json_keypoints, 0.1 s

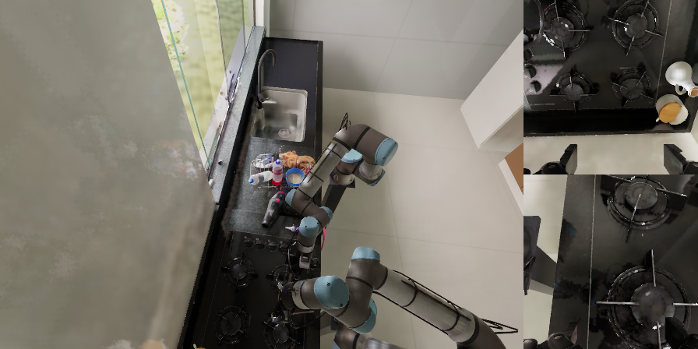R 250 265 373, 0 34 -94, 100 -1 0, 87. L 372 455 682, 49 -2 -87, 3 100 -1, 88. Camera 383 614 1640, 8 -57 -82, -99 -14 0
{"right": {"points": [249.9, 224.3, 486.2, 196.7, 265.5, 373.3, 304.1, 264.2, 373.3]}, "left": {"points": [313.6, 457.7, 786.3, 374.1, 508.8, 681.3, 370.9, 401.3, 682.2]}}

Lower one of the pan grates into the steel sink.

{"right": {"points": [248.9, 226.5, 483.2, 195.7, 267.9, 370.2, 303.3, 266.5, 370.3]}}
